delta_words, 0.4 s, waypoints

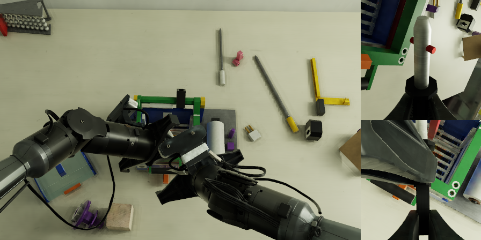R 44 683 212, -20 87 45, 87 -5 48, 10. L 15 685 251, 75 65 12, 59 -74 32, 14. Camera 849, 3 91 42, 100 -4 0

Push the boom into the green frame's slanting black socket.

R open 15 L tipaway 0 close 14
